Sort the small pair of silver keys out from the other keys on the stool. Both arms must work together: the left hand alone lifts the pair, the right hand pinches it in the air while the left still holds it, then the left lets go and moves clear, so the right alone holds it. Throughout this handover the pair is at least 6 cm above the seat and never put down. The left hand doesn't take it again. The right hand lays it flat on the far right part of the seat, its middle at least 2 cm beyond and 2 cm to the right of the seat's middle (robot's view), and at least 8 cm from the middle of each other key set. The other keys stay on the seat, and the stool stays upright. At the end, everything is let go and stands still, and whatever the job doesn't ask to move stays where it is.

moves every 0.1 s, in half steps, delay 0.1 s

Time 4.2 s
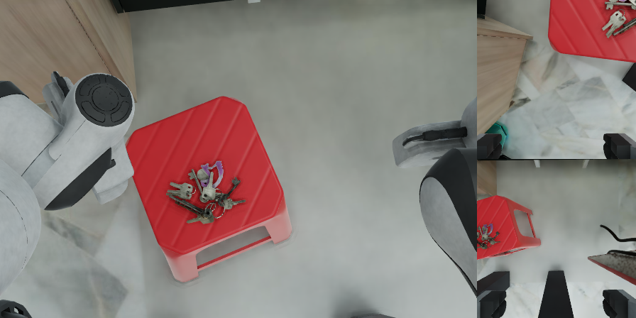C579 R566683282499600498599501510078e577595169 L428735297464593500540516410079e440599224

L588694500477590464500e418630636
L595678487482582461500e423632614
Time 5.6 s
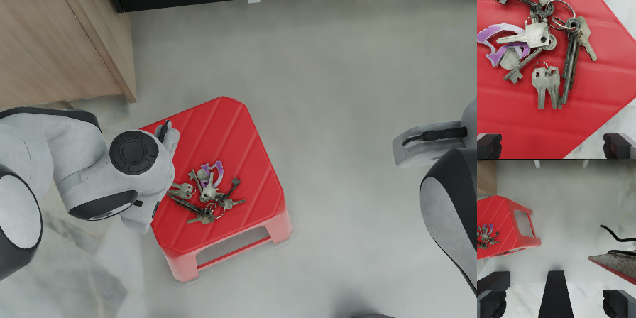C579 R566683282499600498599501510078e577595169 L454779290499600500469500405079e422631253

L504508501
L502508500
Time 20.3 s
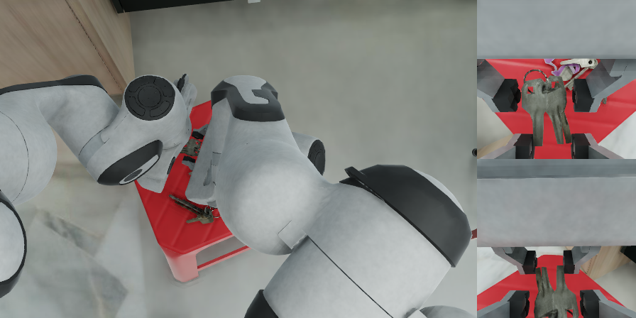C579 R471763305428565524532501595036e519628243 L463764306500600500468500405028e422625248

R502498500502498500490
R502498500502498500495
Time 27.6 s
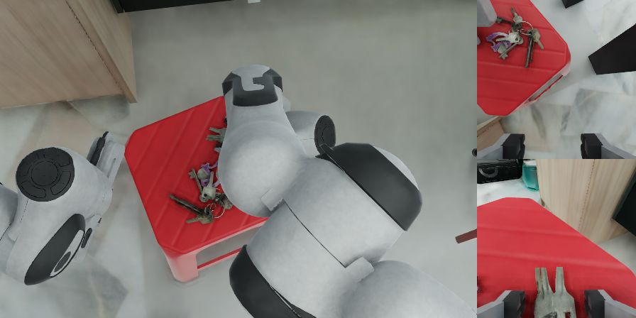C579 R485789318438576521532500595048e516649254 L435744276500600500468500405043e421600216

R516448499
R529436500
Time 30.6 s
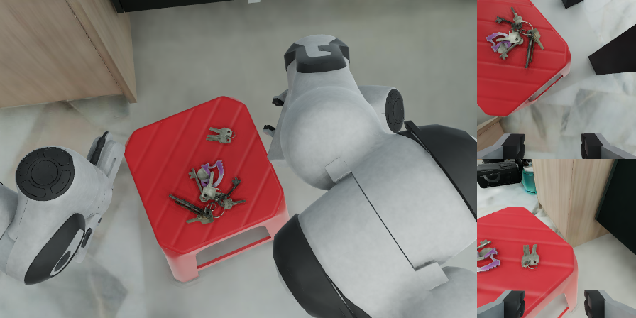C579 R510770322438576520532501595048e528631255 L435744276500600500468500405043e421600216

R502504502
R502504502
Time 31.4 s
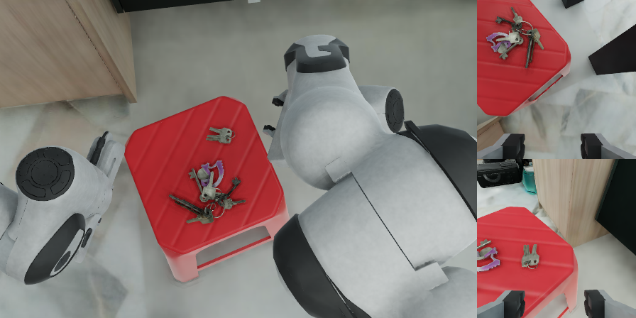C579 R510770322438576520531501595048e528631255 L435744276500600500468500405043e421600216

R502504502
R502504502
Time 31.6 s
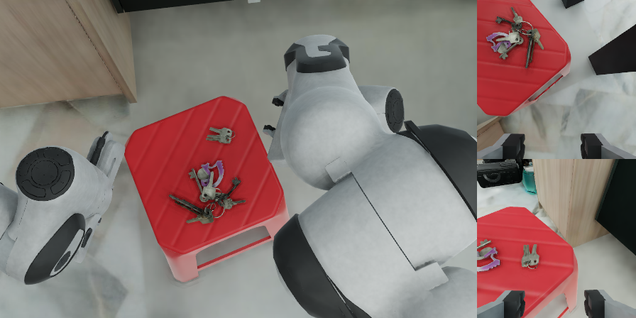C579 R510770322438576520531501595048e528631255 L435744276500600500468500405043e421600216

R502504502
R502504502
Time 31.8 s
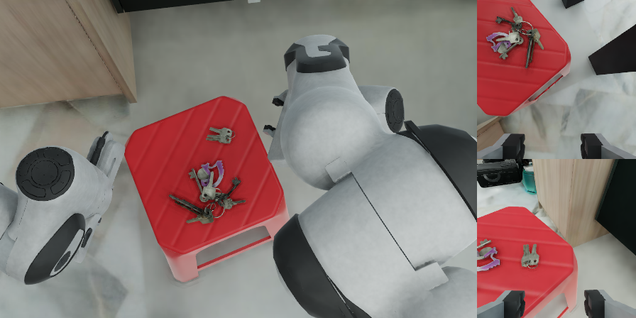C579 R510770322438576520531501595048e528631255 L435744276500600500468500405043e421600216

R502504502
R500504502
done
